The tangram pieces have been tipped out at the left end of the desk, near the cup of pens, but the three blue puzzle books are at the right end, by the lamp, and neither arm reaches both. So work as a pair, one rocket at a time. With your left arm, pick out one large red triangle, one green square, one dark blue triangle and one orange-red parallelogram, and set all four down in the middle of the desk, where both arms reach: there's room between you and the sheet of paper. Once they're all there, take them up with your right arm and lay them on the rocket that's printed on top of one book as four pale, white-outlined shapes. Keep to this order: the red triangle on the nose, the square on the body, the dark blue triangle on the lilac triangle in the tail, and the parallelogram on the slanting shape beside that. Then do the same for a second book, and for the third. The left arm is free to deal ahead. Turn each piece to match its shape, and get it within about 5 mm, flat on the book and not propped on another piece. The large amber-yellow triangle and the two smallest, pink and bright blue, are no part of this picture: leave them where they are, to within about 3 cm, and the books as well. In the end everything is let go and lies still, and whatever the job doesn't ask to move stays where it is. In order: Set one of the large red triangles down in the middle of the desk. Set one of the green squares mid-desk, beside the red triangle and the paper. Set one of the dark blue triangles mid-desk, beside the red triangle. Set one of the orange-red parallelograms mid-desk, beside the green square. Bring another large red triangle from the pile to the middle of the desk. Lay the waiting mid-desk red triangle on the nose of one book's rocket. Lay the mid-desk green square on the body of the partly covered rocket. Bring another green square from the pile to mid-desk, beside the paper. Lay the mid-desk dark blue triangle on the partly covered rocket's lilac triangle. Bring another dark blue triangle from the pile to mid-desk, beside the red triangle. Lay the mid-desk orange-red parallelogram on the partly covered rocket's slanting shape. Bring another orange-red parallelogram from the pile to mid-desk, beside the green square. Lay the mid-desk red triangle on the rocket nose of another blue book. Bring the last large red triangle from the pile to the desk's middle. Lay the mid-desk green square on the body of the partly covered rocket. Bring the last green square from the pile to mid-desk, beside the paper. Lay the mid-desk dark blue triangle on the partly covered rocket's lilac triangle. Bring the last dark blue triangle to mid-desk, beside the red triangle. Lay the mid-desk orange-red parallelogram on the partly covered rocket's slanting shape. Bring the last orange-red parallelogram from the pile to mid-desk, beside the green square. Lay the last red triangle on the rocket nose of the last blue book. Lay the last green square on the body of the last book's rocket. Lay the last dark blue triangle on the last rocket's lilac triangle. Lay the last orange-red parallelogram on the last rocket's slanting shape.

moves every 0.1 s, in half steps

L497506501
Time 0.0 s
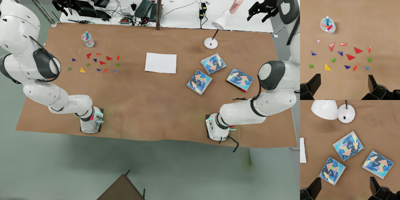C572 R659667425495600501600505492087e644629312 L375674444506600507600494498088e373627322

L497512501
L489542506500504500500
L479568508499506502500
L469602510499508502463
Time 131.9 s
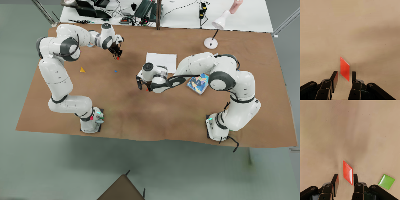C572 R496786364500600500475500597030e592656332 L419786448501600499595499470030e381649360

R498502504
hold
hold
hold
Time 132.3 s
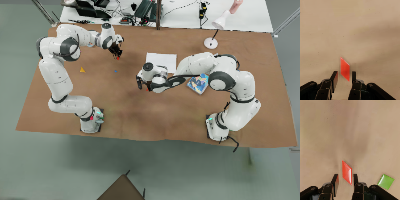C572 R496786365500600500475500597030e592657332 L419786448500600499595499470030e381649361

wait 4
R502508501 L499510502
R499518502 L498520504
R499526502 L500528504
R498526504 L500526504
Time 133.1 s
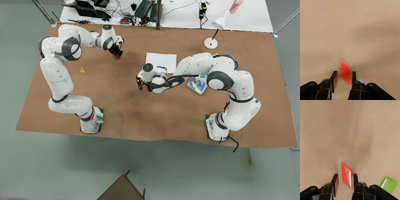C572 R496790365500600500475500597030e591658333 L419790448500600499595500470030e381651363

R499520502 L501520503
R497516501 L501514503
R499510502 L501510503
R499506502 L499506502
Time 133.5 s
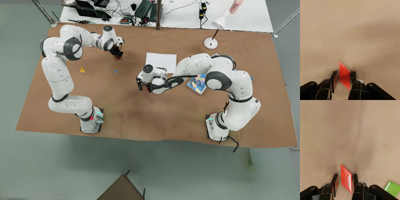C572 R496793365500600500475500597030e590660334 L419793449500600499595500470030e381653364

hold
hold
R499502502500500500469 L502500501500500500469
R499502502500500500469 L502500501500500500469
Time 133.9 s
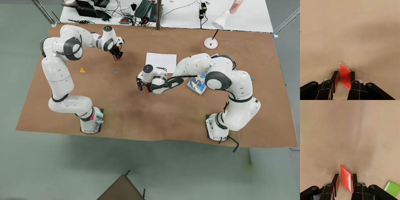C572 R496793365500600500475500597024e590660334 L419793449500600499595500470023e381653364

R499502502500498500472 L500500500500500500473
R500502500500498500480 L498502499500500500481
R500500500500500500480 L498502499500500500481
R500500500500500500480 L499502497500500500481
R500490500 L501490498
R500478500 L501480498
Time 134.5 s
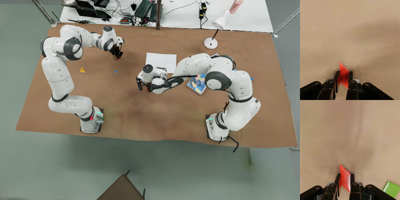C572 R496792365500600500475500597019e590660333 L419793449500600499595500470019e381653364

R506456501 L502460496
R513440501 L506448492
R539436511498504499490 L523452473498504499490
R561442521498508499490 L536462459498508499490
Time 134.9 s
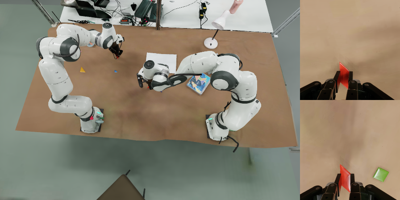C572 R500781368501600500477500597019e595653331 L422784446499600499595500468019e382648359

R593462536497510501490 L557480438500512500490
R611476542499510502490 L566490429501514498490
R623492548499512502490 L574498420501516498490
R622496545499512502490 L571498423500514500490
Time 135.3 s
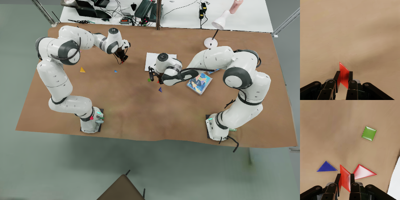C572 R523777378500600500486500599019e608643329 L436783431500600499591500458019e386643353

R620496546499512502490 L568496424500514500490
R621496549499512502490 L573496423502516501490
R621496549500512500490 L571496423503516499490
R621498549500512500490 L571496423500514500490
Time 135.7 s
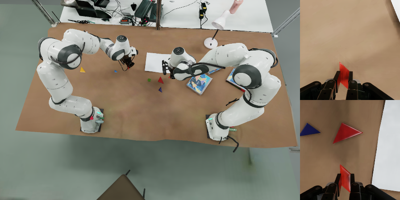C572 R546777388500600500495500600019e617638327 L449783416500600499585500448019e390641348

R621498549500512500490 L571496423500514500490
R621498549499512502490 L571496423500514500490
R620498551499512502490 L572496421501516498490
R619498548499512502490 L571496423500516500490
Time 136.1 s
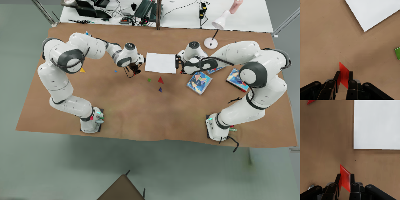C572 R575777401500600500506500600019e626635326 L466782398500600499578499437019e395639344

R621498549500512500490 L570498424502514501490
R620498551500512500490 L573498423502514501490
R618498550500512500490 L573504423500516500490
R618498550499512502490 L571508427500516500490
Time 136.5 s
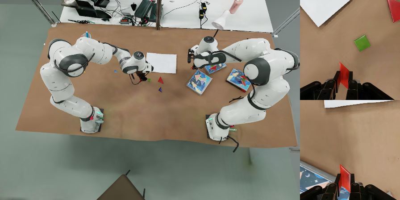C572 R601777412500600500516500599019e633635327 L481783381500600499570500428019e401640341

R617502552499512502490 L570514429500514500490
R616508554499512502490 L571516427500514500490
R613516552500512500490 L557518443500510500490
R611516551500512500490 L546518457500508500490
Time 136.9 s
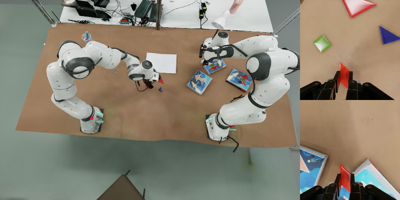C572 R626779423500600500526500597019e640638332 L495787367500600499563499422019e408643341

R591516542500508500490 L524512480
R570516534499506502490 L513508491
R535512516 L504500502
R516508508498502499490 L504498502
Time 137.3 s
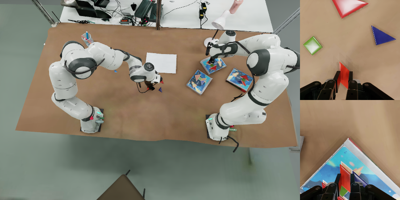C572 R639782429500600500530500595019e644641337 L497788365500600499562500421019e410645342

L504498500
hold
hold
hold
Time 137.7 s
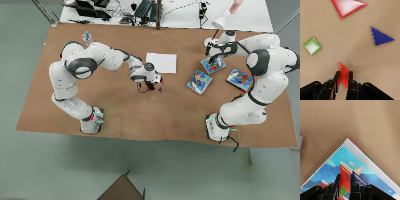C572 R640782429500600500530500595019e644641338 L497788365500600499562500421019e411645342

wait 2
R497504501 L500506500
R497508501 L500512500
R499514502 L500518500
R499516502 L502518501
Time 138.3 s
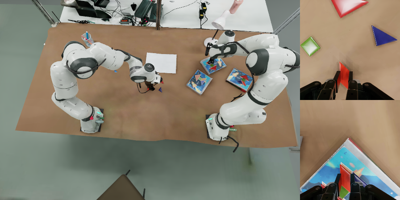C572 R639784429500600499530501595019e644642338 L497791364500600499562500421019e412646343

R499514502 L502512501
R501510503 L502508501
R501504503
R501504503 L500504500
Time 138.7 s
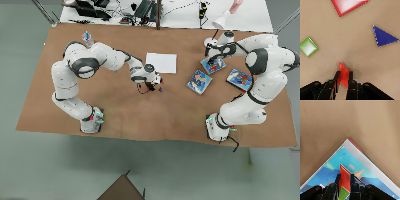C572 R639786429500600499530501595019e644643340 L497792364500600499562500421019e412647343

L500502500500502500514
L500500500500502500512
L502500501500500500512
hold
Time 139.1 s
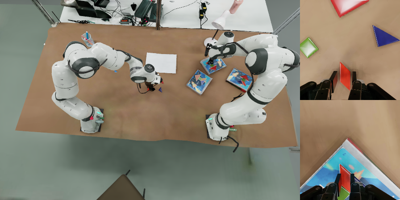C572 R639786429500600499530500595019e644643340 L497793365500600499561500421031e413647344

hold
hold
R501500498500500500514 L500492500
R501500498500500500511 L500484500
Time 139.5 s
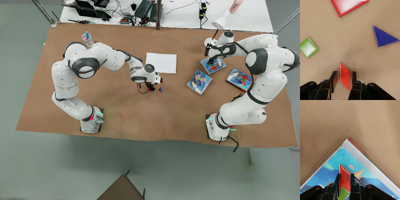C572 R639786429500600500530500595022e644643340 L497792365500600499562500421031e412647343

R500500500500500500511 L496470500
R500498500502500501505 L489464499
R500488500 L464468506500496500540
R499480497 L443476509500494500540
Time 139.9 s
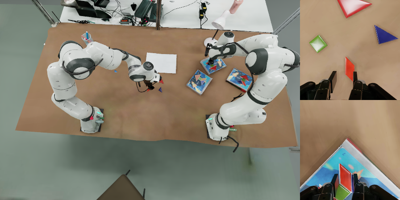C572 R639785430500600501530499595030e644642339 L493786366499600500563501422039e408642339

R495464496 L413468517498492499540
R488456492497502501500 L400456522499490497540
R459462483497508501520 L386450527501488498536
R435474474499514502520 L386452522500488500527
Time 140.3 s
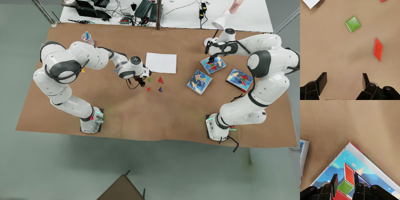C572 R634777428500600500534500594037e642639334 L472777372499600500569501428073e396633329

R396492459499520502518 L387456521498488499519
R381496452500526500509 L385454524498488499510
R368498448500528500500 L384454522498488499500
R365498449502528501500 L387454521500488500500
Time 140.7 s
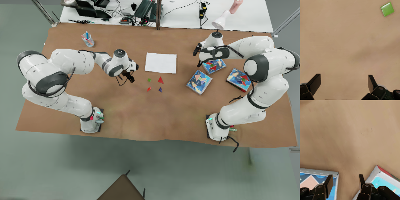C572 R608777418500600499551501586051e634636330 L448768377499600499576500435088e387627310

R369500449500530500500 L387454525501488498500
R368500448500530500500 L385456526501488498500
R365498449500528500500 L385458526498488499500
R367498450501528498500 L387456525498488499500
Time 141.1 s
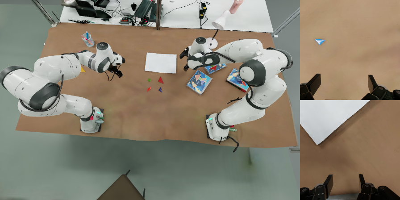C572 R580776406499600500569500573051e626636327 L425758384500600500582500442088e381626295

R368502452501530498500 L389456526500488500500
R366508452500530500500 L387456525500488500500
R368516452500528500500 L385458524499488502500
R368522452498528499500 L385456526500488500500
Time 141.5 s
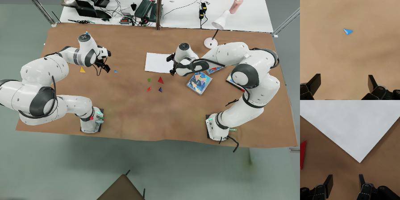C572 R551779395499600500583500556051e615639328 L401749389500600499587500451088e378627286

R369528455498528499500 L387456525500490500500
R370528458500528500500 L392456525500490500500
R399526467501522498500 L413466522499492502500
R420526474501518498500 L431474517499494502500
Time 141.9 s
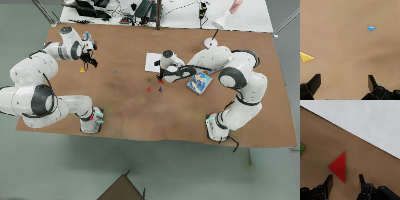C572 R527784386500600500592500540051e604646331 L381741395500600500590500457088e377628283

R457518489500510500500 L464488507
R479514497500504500500 L479494503
R497504501 L494500499
L496500500
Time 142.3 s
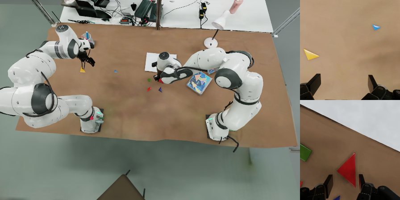C572 R523787385500600500593500536051e600649331 L377739395500600500591500458088e377628284

hold
hold
hold
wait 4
R498508504
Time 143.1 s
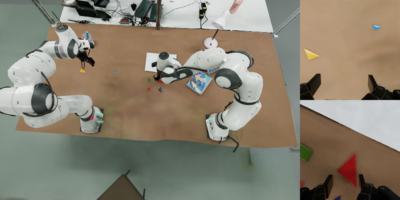C572 R522787385500600500593500536051e600649332 L377739395500600500591500458088e377628284

R497518507
R496526509
R497526507
R498518504
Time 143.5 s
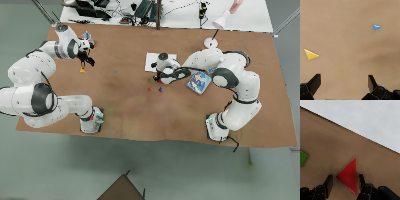C572 R522792386500600500593500536051e599652334 L377739395500600499591500458088e377628284

R499514502
R499508502
R497506501
hold
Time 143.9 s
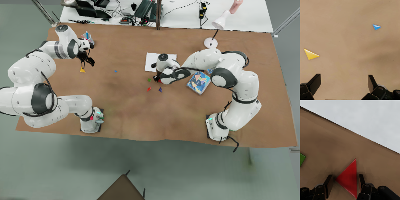C572 R522793386500600500593500536051e598653334 L377739395500600499591500458088e377628284

R500502500
R500502500500500500460
R500502500500500500460
R500500500500498500460
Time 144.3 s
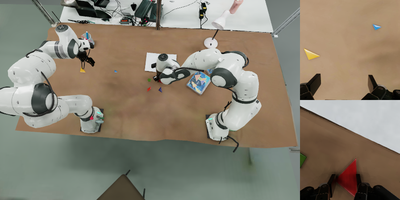C572 R522793386500600500593500537040e598653334 L377739395500600499591500458088e377628284

R502502501500500500460
R502502501500500500460
R502502501500500500460
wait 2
R500490500
R500478500
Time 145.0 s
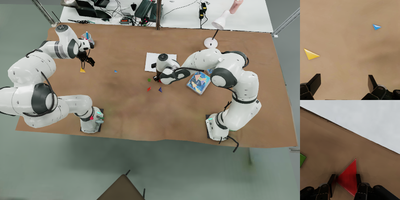C572 R522793387500600500593500537040e598653334 L377739395500600499591500458088e377628284

R504454500
R510438498500502500490
R537436497498512499490
R560442499498522499490
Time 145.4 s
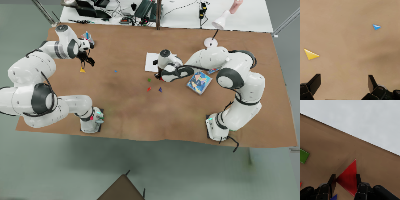C572 R527782387501600500595499531040e603646330 L377739395500600499591500458088e377628284

R596458507499532502490
R616470507501538503490
R629488507501540503490
R625494505502542501490
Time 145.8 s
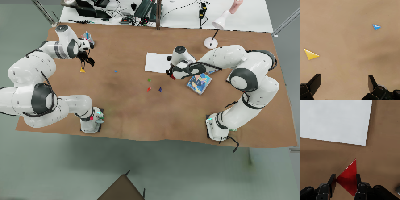C572 R552777390500600500600500502040e615637323 L377739395500600499591500458088e377628284

R624496509500544500490
R626496509500542500490
R627500510501542503490
R626504508502542501490
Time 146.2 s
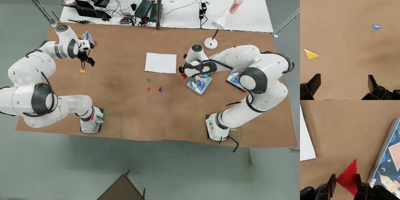C572 R579778392501600500595499469040e623633319 L377739395500600499591500458088e377628284

R625512507502542501490
R618514511502540501490
R597514509502532501490
R576514506500526500490
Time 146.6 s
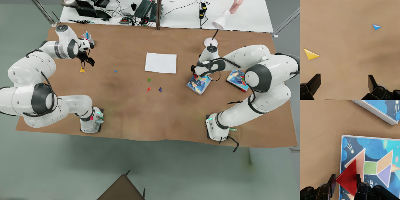C572 R603781394501600500583499445040e629631318 L377739395500600499591500458088e377628284

R536508503499516502490
R516506503501506503490
hold
hold
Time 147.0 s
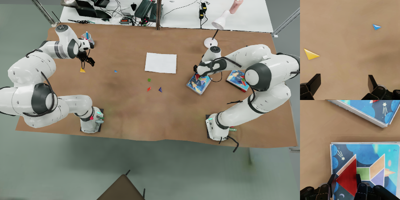C572 R607783394500600500580500441040e630631319 L377739395500600499591500458088e377628284

hold
hold
hold
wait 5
R500506500503500503490
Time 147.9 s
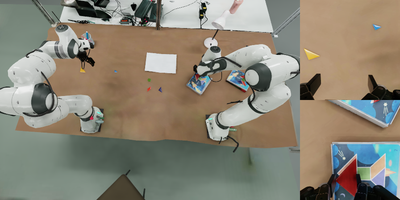C572 R607782395499600500581501441040e630631318 L377739395500600499591500458088e377628284

R502510501507500510490
R504514502511500514490
R502516501512500517490
R497514501509500513490
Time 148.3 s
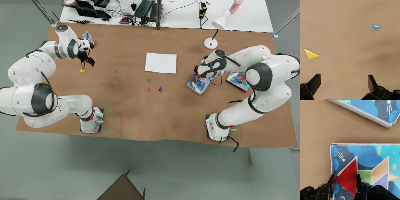C572 R608785395490599507580513441040e631631319 L377739395500600499591500458088e377628284

R497512501507500510490
R499508502
R500506500
R499504502
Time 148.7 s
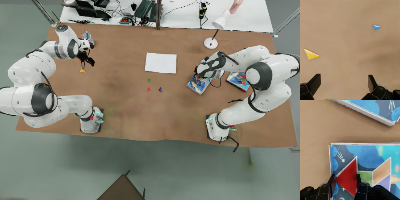C572 R607786395487599509579516441040e631632320 L377739395500600499591500458088e377628284

hold
hold
hold
hold
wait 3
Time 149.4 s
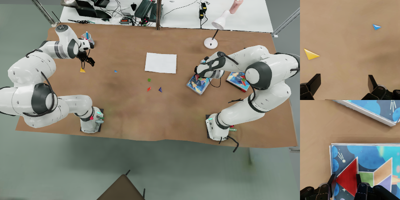C572 R607786395487599510579516441040e631632320 L377739395500600499591500458088e377628284

R500500500500500500514
R500500500500500500511
R500500500500500500511
R500500500500500500506
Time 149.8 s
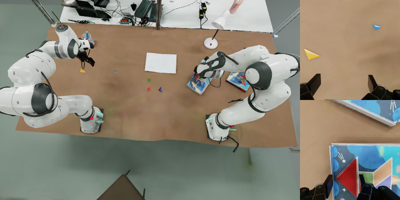C572 R607786395487599510579516441051e631632320 L377739395500600499591500458088e377628284

R500490500
R500480500
R496462498
R492454494
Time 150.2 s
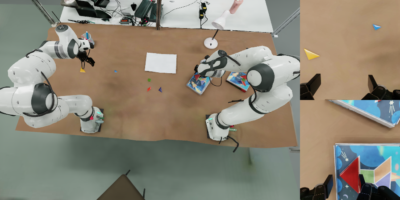C572 R607783396487599510579516441051e632631317 L377739395500600499591500458088e377628284

R466460493499496497488
R442472491497494497487
R405488491495492496490
R387496492495488496500
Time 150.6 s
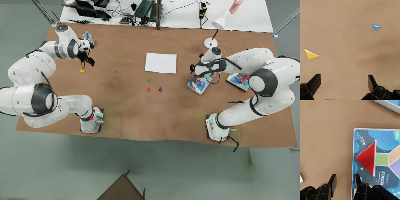C572 R592776394489599508583514446038e630630313 L377739395500600499591500458088e377628284

R375502493497488497500
R375504493497488497500
R377500494496488494500
R373500494496488494500
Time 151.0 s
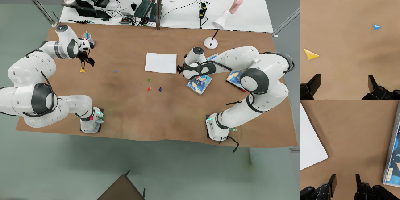C572 R565777392491599505588510454038e621633319 L377739395500600499591500458088e377628284

R372500496498488495500
R375500495498488495500
R375502495496488494500
R375504495496488494500
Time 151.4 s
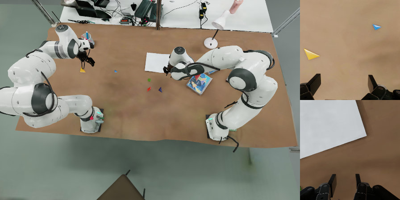C572 R537777390494600502593506463038e610640325 L377739395500600499591500458088e377628284

R374512497496488494500
R375518495498488495500
R376524496498488495500
R380528498499488493500
